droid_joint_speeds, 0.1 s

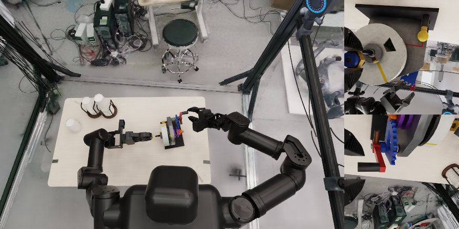R joints 100 -116 -82 -118 -14 16 22, 496 -104 199, 46 60 -66, 75 13 65, 36. L joints -23 31 -11 -64 62 88 -58, 389 135 103, 10 -99 -3, 13 -2 99, 26. Camera 48 -5 1288, 38 0 -93, 0 -100 -1

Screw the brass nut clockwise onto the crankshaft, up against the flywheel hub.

[0.00, 0.00, 0.00, 0.00, 0.00, 0.00, 0.00, 0.61, 0.10, -0.04, 0.02, 0.14, 0.23, -0.08, 0.16, 1.00]
